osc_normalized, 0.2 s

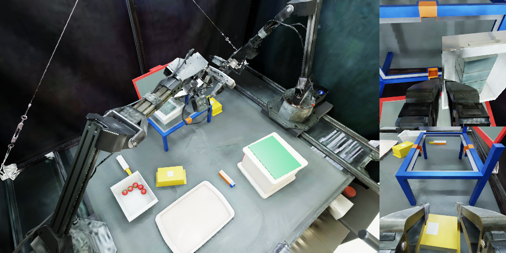R 281 -214 82, -8 88 -47, 100 9 0, 40. L 256 -27 176, 45 15 -88, -10 99 12, 2. Camera -246 265 681, 53 -38 -76, -59 -81 0

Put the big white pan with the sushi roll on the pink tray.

[0.000, 0.000, 0.000, 0.000, 0.000, 0.000, -0.27, -0.170, 0.030, 0.029, 0.013, -0.002, 0.002, 1.00]
